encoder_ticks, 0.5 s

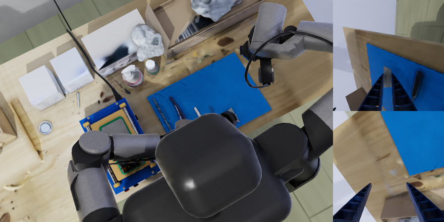R joints -72 -101 85 -123 101 -70 -19, 274 -406 148, 0 -21 -98, 42 89 -19, 70. L joints -68 8 -99 -98 -162 -36 -48, 152 -247 36, 0 -72 -70, -3 70 -72, 14. Camera 77 45 1381, 15 -8 -99, -49 -87 0
1226,895,3020,644,3194,1253,1829,70,1276,2144,924,930,209,1642,1504,14

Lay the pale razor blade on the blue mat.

1226,895,3020,644,3194,1253,1829,70,1341,2137,935,969,200,1659,1565,29
